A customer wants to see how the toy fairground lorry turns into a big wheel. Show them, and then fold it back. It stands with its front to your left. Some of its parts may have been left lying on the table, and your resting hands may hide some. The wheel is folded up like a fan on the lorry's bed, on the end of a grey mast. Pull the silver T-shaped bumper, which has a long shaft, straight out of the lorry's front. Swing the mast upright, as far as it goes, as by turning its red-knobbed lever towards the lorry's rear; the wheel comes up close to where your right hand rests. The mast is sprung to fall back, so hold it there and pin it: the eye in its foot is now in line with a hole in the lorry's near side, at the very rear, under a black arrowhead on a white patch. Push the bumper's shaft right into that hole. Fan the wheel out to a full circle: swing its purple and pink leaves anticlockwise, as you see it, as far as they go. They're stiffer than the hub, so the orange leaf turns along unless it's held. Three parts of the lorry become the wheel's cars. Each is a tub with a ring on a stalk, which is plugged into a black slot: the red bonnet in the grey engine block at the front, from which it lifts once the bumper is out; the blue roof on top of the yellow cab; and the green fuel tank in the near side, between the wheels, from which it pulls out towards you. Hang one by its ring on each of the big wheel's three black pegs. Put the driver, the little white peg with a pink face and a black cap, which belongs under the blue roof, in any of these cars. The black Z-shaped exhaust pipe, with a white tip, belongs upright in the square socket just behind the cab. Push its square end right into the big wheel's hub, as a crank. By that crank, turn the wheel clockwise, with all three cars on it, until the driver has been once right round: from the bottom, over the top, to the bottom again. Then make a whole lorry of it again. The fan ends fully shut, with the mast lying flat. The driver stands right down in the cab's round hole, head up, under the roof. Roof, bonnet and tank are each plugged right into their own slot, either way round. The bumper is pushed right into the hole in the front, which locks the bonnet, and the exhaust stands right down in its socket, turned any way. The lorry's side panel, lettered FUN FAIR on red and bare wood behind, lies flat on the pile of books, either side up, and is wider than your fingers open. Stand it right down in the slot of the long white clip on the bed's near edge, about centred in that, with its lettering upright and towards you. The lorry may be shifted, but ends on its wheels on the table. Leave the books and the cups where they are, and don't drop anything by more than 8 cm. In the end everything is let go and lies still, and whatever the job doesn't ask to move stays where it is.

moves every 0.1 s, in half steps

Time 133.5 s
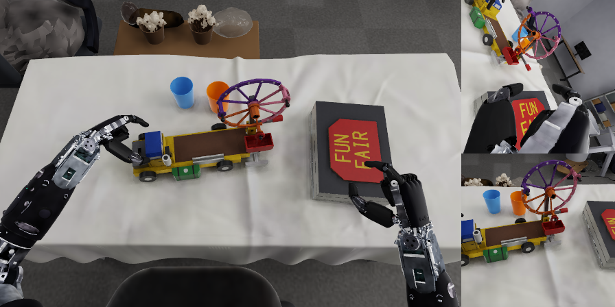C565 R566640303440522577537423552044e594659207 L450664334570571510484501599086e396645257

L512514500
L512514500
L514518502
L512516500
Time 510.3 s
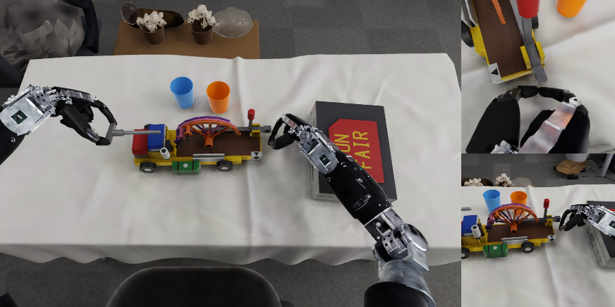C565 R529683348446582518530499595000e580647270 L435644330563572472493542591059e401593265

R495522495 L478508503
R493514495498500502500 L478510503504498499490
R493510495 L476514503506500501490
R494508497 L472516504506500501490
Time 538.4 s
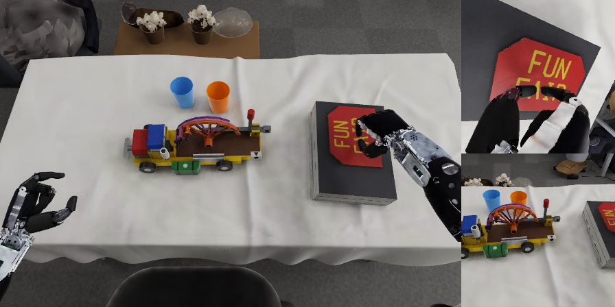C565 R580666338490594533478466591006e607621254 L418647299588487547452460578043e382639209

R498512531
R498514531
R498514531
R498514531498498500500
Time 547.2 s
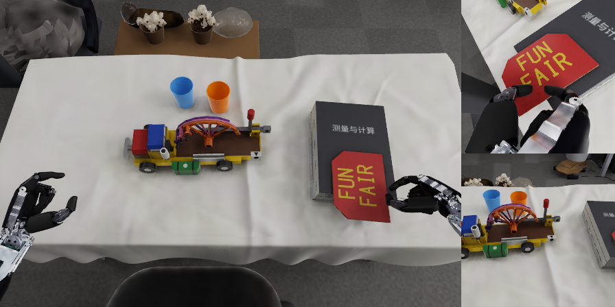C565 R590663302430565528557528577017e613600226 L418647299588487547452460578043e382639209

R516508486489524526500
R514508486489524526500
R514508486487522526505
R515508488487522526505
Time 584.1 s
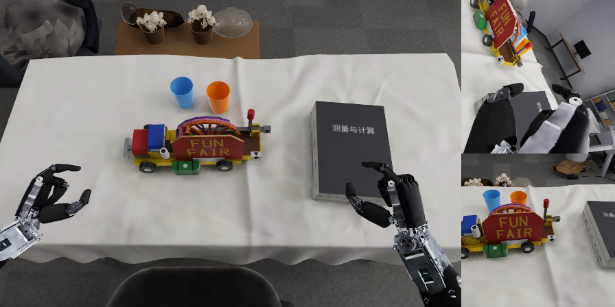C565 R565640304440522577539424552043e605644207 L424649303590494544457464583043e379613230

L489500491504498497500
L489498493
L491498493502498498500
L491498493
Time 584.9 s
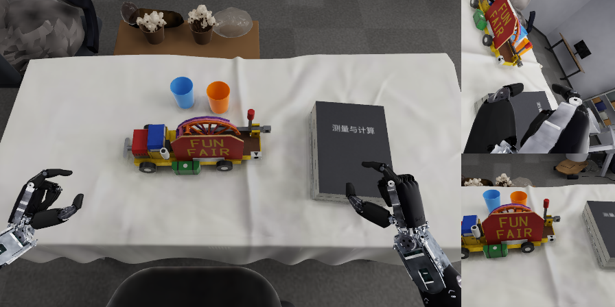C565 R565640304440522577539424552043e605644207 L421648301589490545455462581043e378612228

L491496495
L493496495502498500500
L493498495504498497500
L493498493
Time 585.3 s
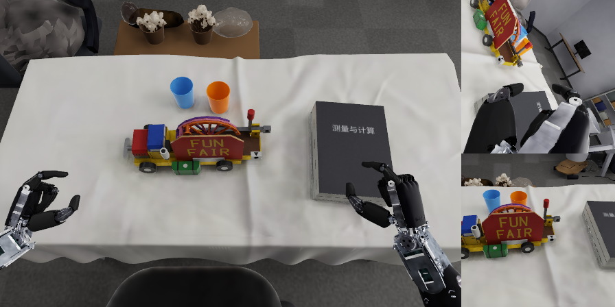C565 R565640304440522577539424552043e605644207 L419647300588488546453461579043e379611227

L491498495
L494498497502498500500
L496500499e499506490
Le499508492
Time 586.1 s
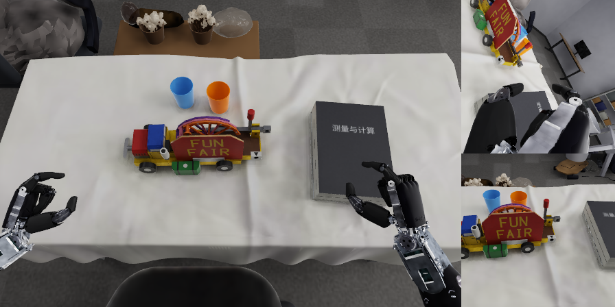C565 R565640304440522577539424552044e605644207 L418647299588487546452460578043e378612226

hold
hold
hold
hold
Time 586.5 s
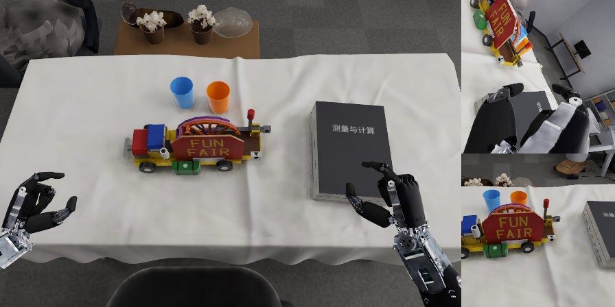C565 R565640304440522577539424552044e605644207 L418647299588487546452460578043e378611226

hold
hold
hold
hold
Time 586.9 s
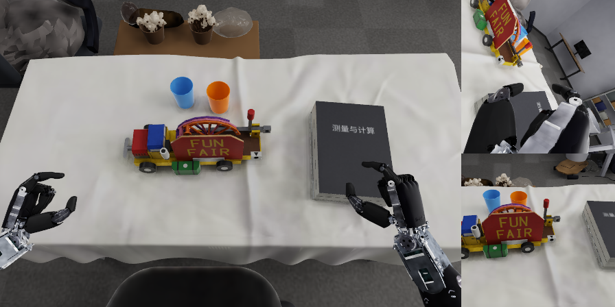C565 R565640304440522577539424552044e605644207 L418647299588487546452460578043e378611226

hold
hold
hold
hold
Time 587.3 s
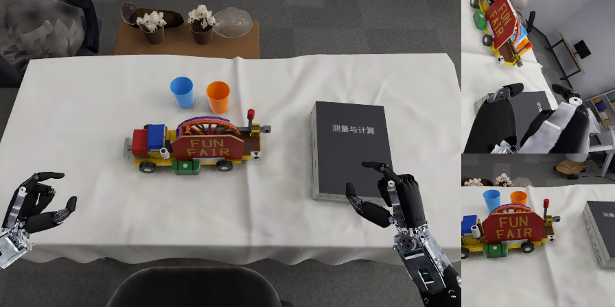C565 R565640304440522577539424552044e605644207 L418647299588487546452460578043e378611226

hold
hold
hold
hold
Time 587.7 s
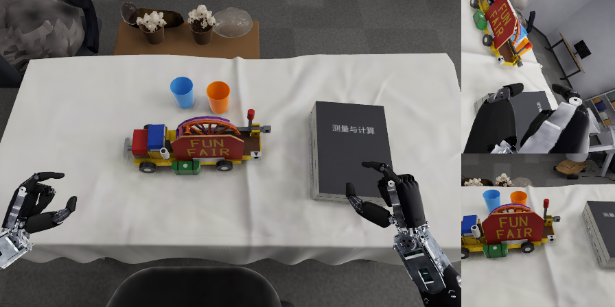C565 R565640304440522577539424552044e605644207 L418647299588487546452460578043e378611226

done
